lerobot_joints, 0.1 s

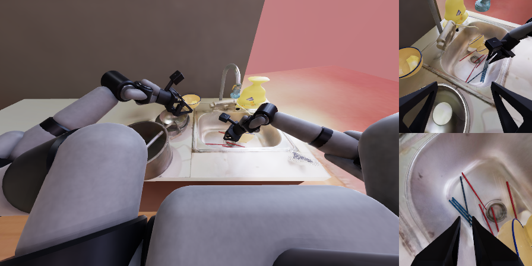R joints -30 53 -40 -127 44 63 -10, 471 -87 3, 29 40 -87, 81 -58 0, 19. L joints -15 69 3 -139 58 47 -36, 501 120 184, 38 -72 -57, -88 -47 0, 89. Torso joints 628. Base. Camera 63 60 459, 69 0 -72, 0 -100 0
{"right_j1.pos": -29.7, "right_j2.pos": 52.6, "right_j3.pos": -40.3, "right_j4.pos": -126.9, "right_j5.pos": 43.6, "right_j6.pos": 63.0, "right_j7.pos": -10.3, "right_grip.pos": 21, "left_j1.pos": -15.3, "left_j2.pos": 68.7, "left_j3.pos": 3.1, "left_j4.pos": -138.7, "left_j5.pos": 57.6, "left_j6.pos": 47.2, "left_j7.pos": -36.0, "left_grip.pos": 99, "t1.pos": 627.7, "forward.pos": 0.0, "left.pos": 0.0, "turn_left.pos": 0.0}

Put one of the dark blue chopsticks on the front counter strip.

{"right_j1.pos": -33.1, "right_j2.pos": 45.9, "right_j3.pos": -45.5, "right_j4.pos": -118.6, "right_j5.pos": 35.5, "right_j6.pos": 63.5, "right_j7.pos": -16.5, "right_grip.pos": 21, "left_j1.pos": -15.3, "left_j2.pos": 68.7, "left_j3.pos": 3.1, "left_j4.pos": -138.7, "left_j5.pos": 57.6, "left_j6.pos": 47.2, "left_j7.pos": -36.0, "left_grip.pos": 99, "t1.pos": 627.7, "forward.pos": 0.0, "left.pos": 0.0, "turn_left.pos": 0.0}
